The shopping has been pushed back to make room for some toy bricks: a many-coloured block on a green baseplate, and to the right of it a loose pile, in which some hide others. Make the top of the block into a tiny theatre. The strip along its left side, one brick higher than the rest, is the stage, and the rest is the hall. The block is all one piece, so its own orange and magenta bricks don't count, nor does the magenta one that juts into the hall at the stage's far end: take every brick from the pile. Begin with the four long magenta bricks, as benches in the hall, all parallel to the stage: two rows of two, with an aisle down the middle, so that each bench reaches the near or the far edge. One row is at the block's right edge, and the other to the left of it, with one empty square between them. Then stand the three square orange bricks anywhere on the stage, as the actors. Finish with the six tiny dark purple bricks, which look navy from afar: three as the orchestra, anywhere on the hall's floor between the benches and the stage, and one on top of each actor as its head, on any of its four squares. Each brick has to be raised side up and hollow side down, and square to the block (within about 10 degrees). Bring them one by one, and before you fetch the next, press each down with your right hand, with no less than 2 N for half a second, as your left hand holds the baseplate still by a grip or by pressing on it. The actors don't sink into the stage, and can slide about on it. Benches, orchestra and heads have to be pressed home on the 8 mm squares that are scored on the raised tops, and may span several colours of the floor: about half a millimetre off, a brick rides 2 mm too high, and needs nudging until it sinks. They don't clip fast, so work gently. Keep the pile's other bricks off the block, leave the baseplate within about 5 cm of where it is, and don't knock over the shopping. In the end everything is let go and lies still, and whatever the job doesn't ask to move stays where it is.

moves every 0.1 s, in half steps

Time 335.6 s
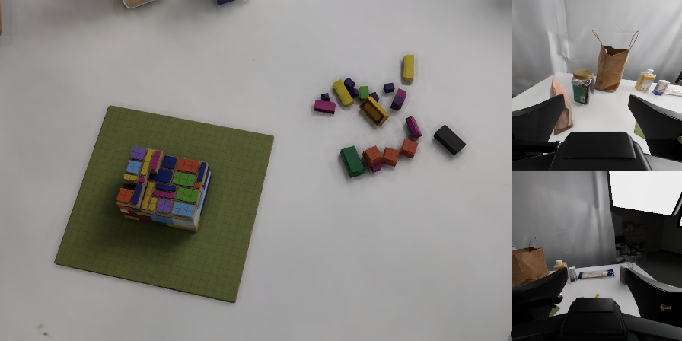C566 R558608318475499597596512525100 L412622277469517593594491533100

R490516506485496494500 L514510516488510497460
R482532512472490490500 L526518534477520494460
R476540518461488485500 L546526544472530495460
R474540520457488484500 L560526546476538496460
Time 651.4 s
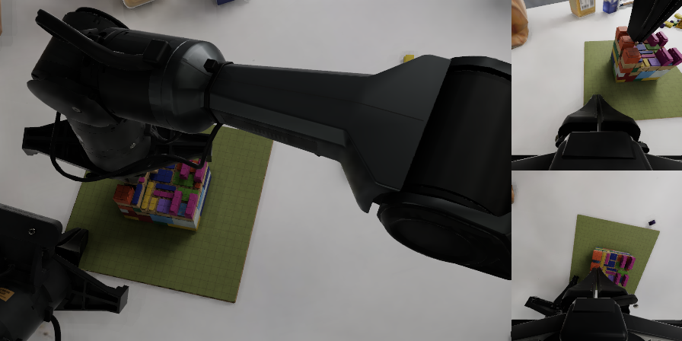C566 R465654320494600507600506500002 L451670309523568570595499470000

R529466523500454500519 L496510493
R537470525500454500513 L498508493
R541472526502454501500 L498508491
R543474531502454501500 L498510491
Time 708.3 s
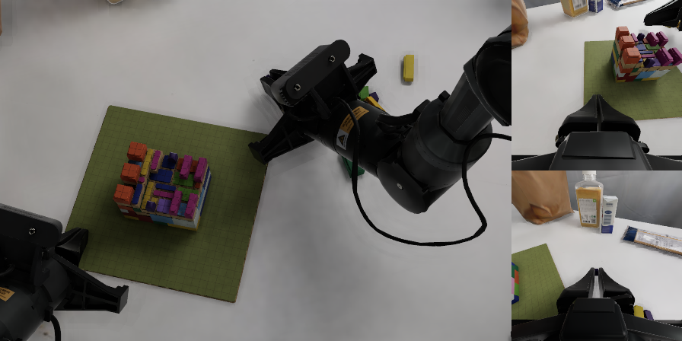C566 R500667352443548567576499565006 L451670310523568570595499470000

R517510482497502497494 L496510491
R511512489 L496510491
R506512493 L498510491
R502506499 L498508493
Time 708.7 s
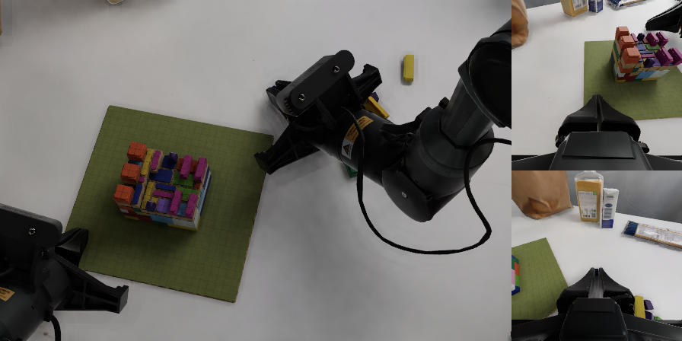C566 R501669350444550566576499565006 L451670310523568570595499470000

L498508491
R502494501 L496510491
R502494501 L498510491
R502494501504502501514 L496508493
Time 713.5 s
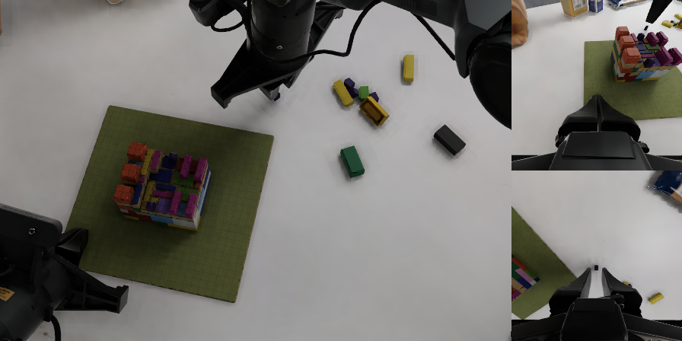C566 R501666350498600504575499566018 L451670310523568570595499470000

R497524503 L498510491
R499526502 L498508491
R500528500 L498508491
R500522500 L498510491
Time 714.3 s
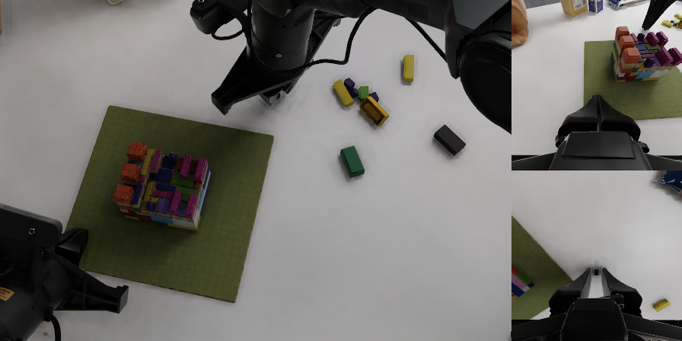C566 R501670350498600505575499566018 L451670310523568570595499470000

R500508500 L498510491
R500504500 L498510491
R500502500500500500482 L496508491
R500500500500500500482 L496508491
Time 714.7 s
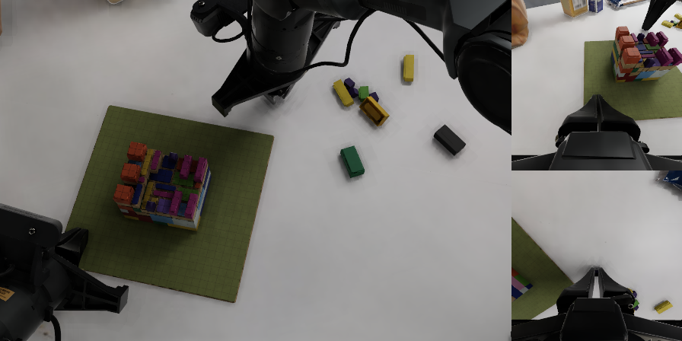C566 R501670350497600505575499566006 L451670310523568570595499470000

R500500500500500500494 L496510491
R502500501500500500494 L498510491
R502500501500500500494 L498508491
L498508491
L496510491
L496510491
L496510491
L498508491
L498508491
L498510491
L496510491
L496510491
L496510491
L498508491
L498508491
L498510491
R501488498 L496510491
R501478498 L496508491
R489448487499484502494 L496508493
R476422475501468504494 L498510491
R453404454500458508494 L498510491
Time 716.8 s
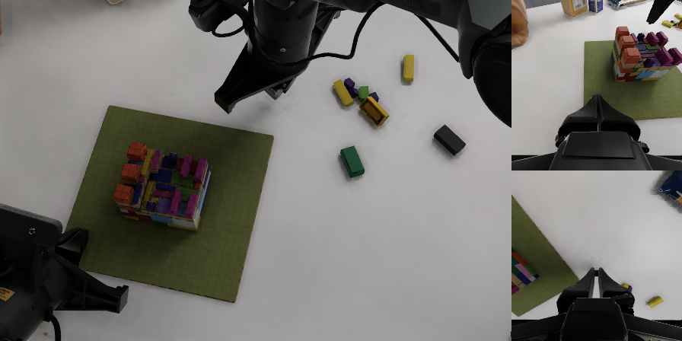C566 R501664348496600504569500572006 L451670310523568570595499470000

R432398438501454511494 L498508491
R425416427500458508494 L498508491
R429432427500464506494 L498510491
R434444432498468506494 L496510491
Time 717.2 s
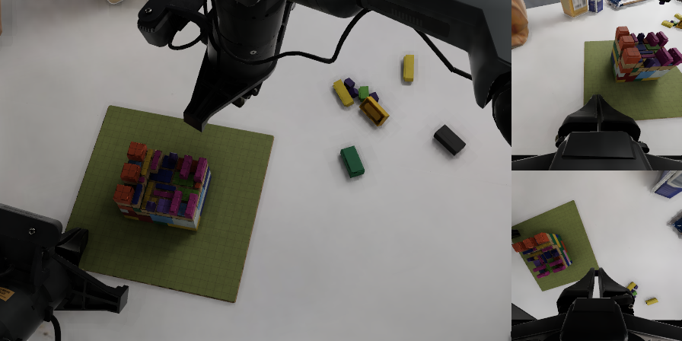C566 R490653338491600503552502585006 L451670310523568570595499470000

R436458433498468506494 L496510491
R432466430498466508494 L496508491
R437474435498468508494 L498508491
R445492443498468508494 L498510491
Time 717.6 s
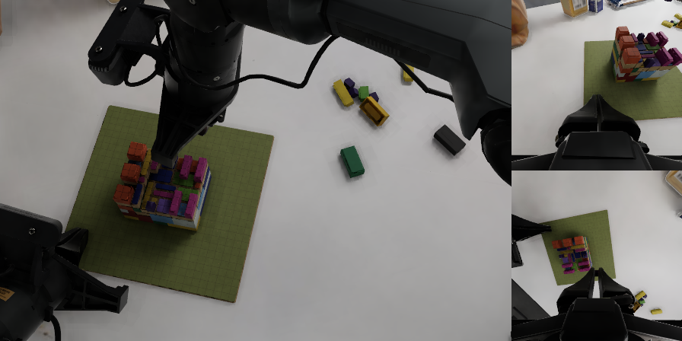C566 R482650330488599500539505592006 L451670310523568570595499470000

R454506454498470506494 L498510491
R463516463498474506494 L496508491
R469518471499478504494 L496508493
R476518481501486504494 L496510491
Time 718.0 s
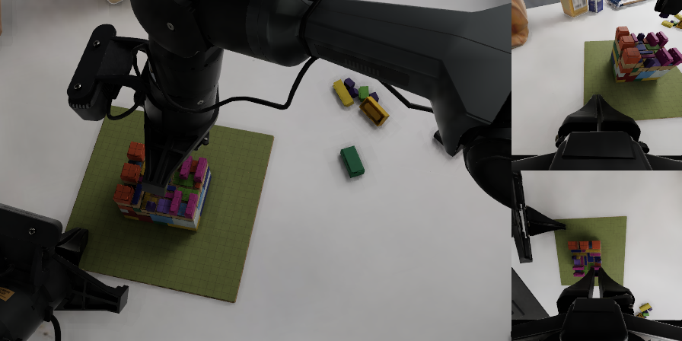C566 R477652323487599496524507597006 L451670310523568570595499470000

R483518487501492502494 L498510491
R486518490 L498508491
R488518492 L498510491
R488516492 L498510491
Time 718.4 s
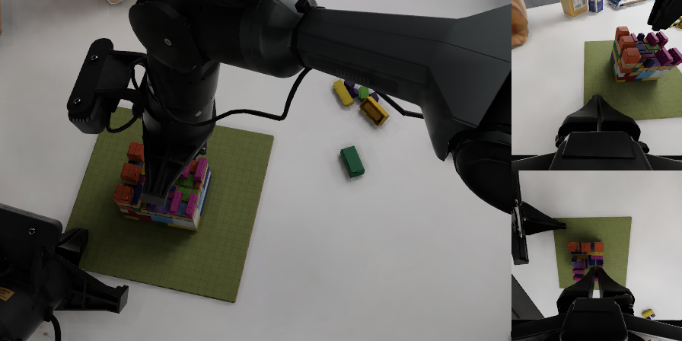C566 R476655323487599497523506597006 L451670310523568570595499470000

R488512491 L498508491
R487508488 L498508491
R487504486 L496510491
R485504486 L496510491
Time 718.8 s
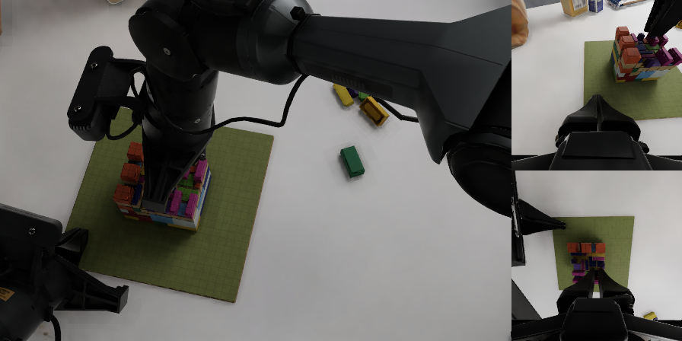C566 R476657322487599497522506597006 L451670310523568570595499470000

R489502489 L498508491
R488500491 L498508491
R489500493 L496510491
R489500493 L496510491
R489498493 L496508493
R489498493 L498508491
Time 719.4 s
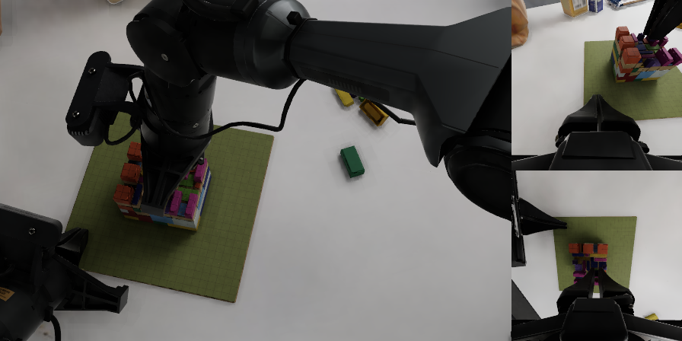C566 R475657321487599497521506597006 L451670310523568570595499470000

R491498493 L498510491
R492498498 L498510491
R496496501 L498508491
R498496501 L498508491
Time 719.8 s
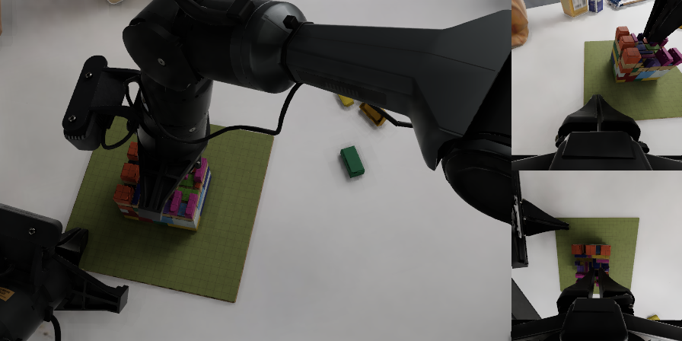C566 R475657320486599496521507598006 L451670310523568570595499470000

R498496501 L498510491
L496510491
L496508491
L496508493
L498508491
R498506499499500502494 L498510491
R497510497 L498510491
R497516497 L496510491
R499520496 L496508491
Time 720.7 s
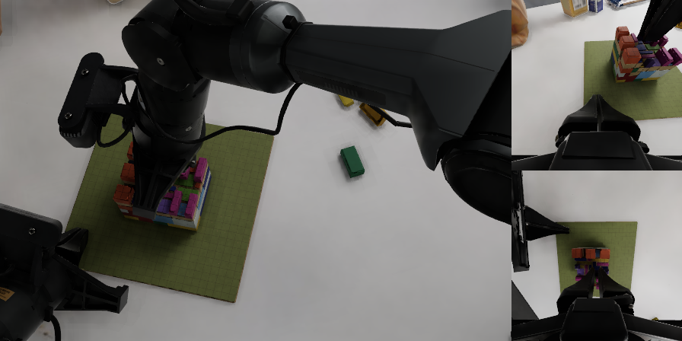C566 R473657321484599497522506597006 L451670310523568570595499470000

R504520495 L498508491
R505516495 L498510491
R505510495 L498510491
R505508495 L496510491
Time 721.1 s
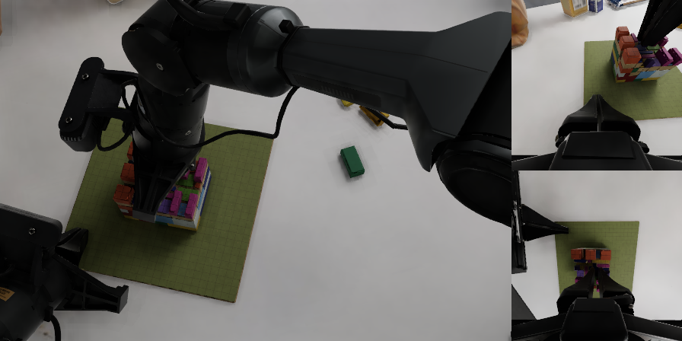C566 R473659321484599497522506597006 L451670310523568570595499470000

R505508495 L496510491
R505508497 L496508493
R505506497 L498508491
R505506497 L498510491
R505506497 L498510491
R504506499 L498508491
L498508491
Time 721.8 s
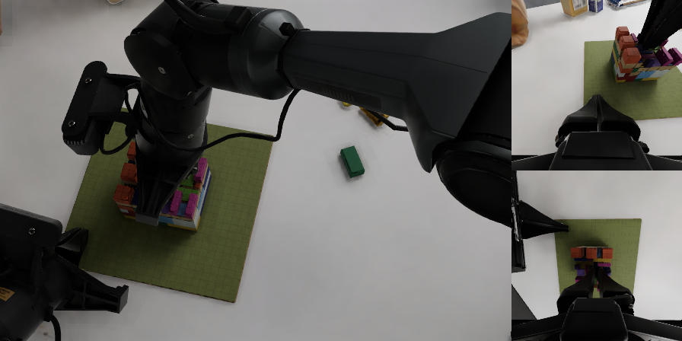C566 R474659320485599496522507597006 L451670310523568570595499470000

L496510491
L496510491
L496508491
L498508491
R498500499 L498510491
R494500498499500502494 L498510491
R494500498 L496508491
R495500496 L496508491
R495502495 L496510491
R493502494 L498510491
R493502494 L498508491
R493502494 L498508491
R495500496 L496510491
R495500496 L496510491
R495500496 L498510491
R495500496 L498510491
R497500497 L498508491
R497500497 L496510491
R497500497 L496510491
R497500497 L496510491
R497500497 L498508491
L498508491
L498510491
L496510491
L496508491
R499498502 L496508491
R501498504 L498510491
R501498502 L498510491
R501498502 L498510491
R501498502 L496508493
R501498502 L496508491
R501498502500502500514 L498510491
R501498502500500500512 L498510491
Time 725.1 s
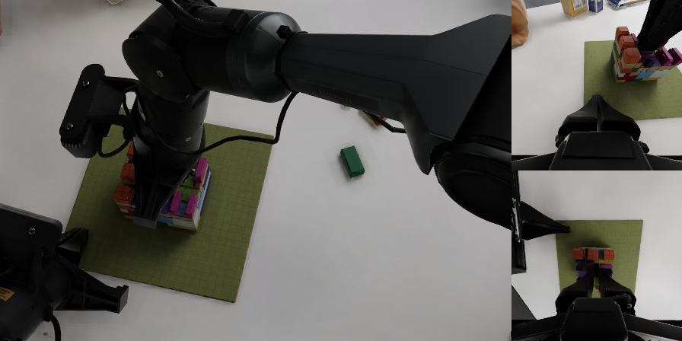C566 R473660319484599496522507597008 L451670310523568570595499470000

R501498502500500500509 L498508491
R504496509 L496510491
R504496509 L496508493
R504496509 L498508493
R504490507 L498508491
R503484505 L498508491
R501478502 L498508491
R501472502 L498508491
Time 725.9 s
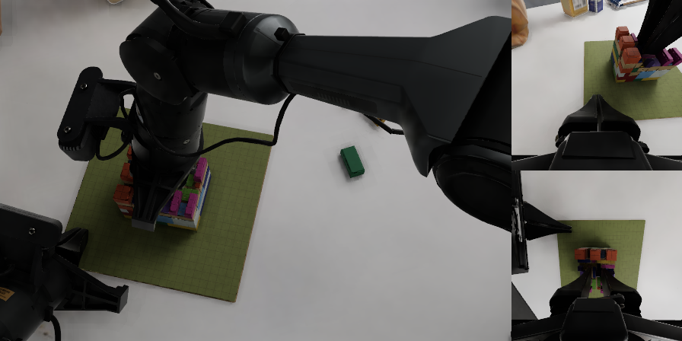C566 R473660319485599496521508597017 L451670310523568570595499470000

R503474503 L498508491
R503478505 L498508491
R503480505 L498508491
R503482505 L498508491
R503482505 L498508493
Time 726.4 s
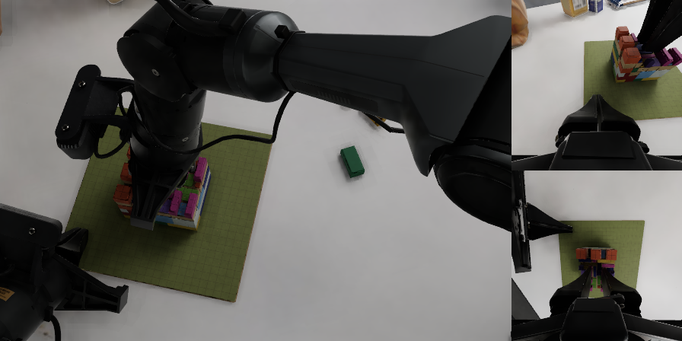C566 R473659319485599495521508597017 L451670310523568570595499470000

R503482503 L498508493
R503486503 L498508491
R503492503 L498508491
R503498503 L498508491
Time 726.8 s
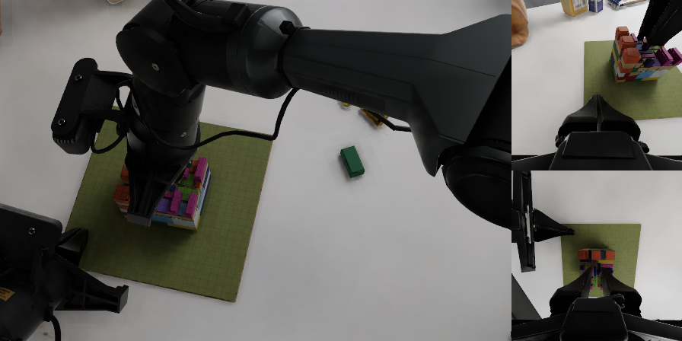C566 R472656319483599496521507598017 L451670310523568570595499470000

R503500503 L498508493
R503502503 L498508491
R503502503 L496508491
L496508493
L498508493
L498508491
L498508491
R504500501500500500482 L498508491
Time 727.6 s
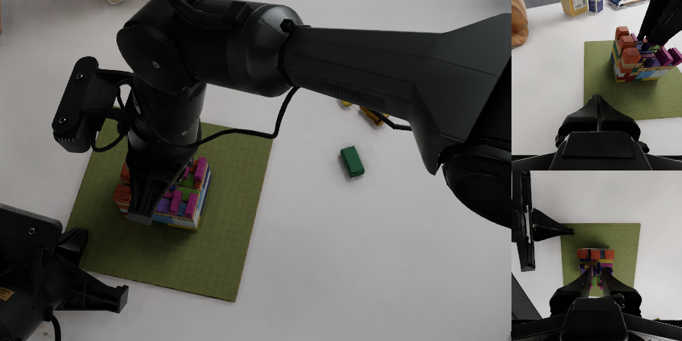C566 R472656319483599496521507598011 L451670310523568570595499470000

R505500504500500500482 L498508491
R508500502500500500494 L498508491
R510502503 L498508491
R508502500 L498508491
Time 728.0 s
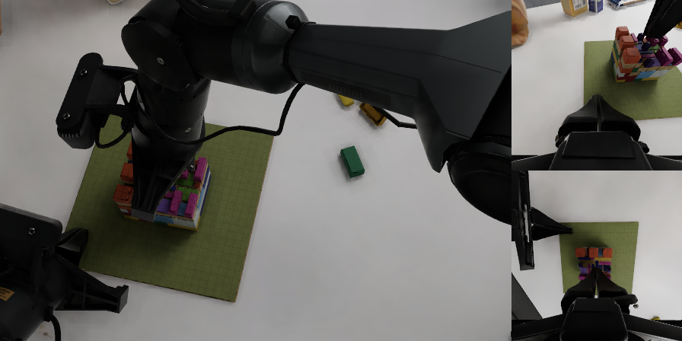C566 R473656320484599496522507597000 L451670310523568570595499470000

R504502499 L498508491
R503506497 L498508491
R503512497 L498508491
R501514498 L498508493
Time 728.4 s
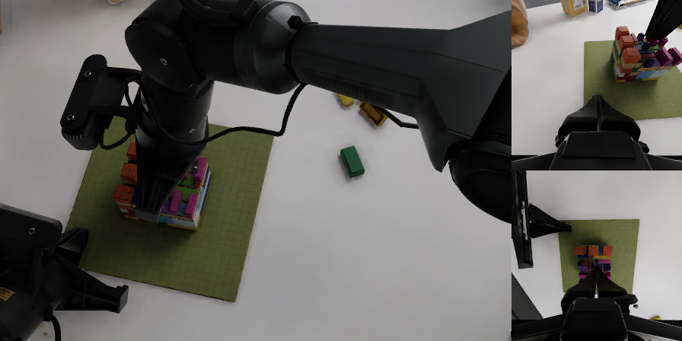C566 R474657319484599496522508597000 L451670310523568570595499470000

R498516499 L496508493
R496516501 L496508491
R498520501 L498508491
R498522499 L498508491
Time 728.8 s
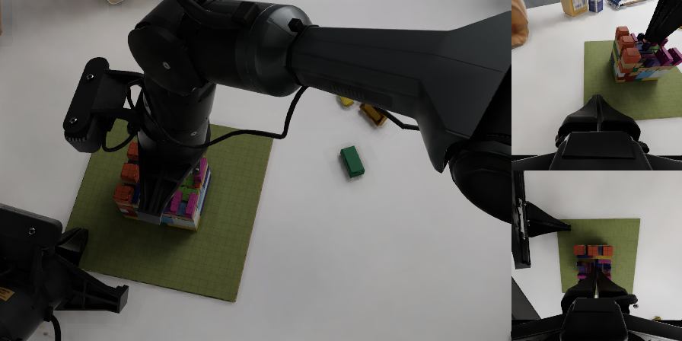C566 R474657320484599496522507597000 L451670310523568570595499470000

R498524499 L498508491
R496520499 L498508491
R496516499 L498508491
R496516499 L498508493
R496518499 L498508491
R496516499 L498508491
R496516499 L498508491
R496514499 L498508493
R498514499 L498508493
R498514499 L498508491
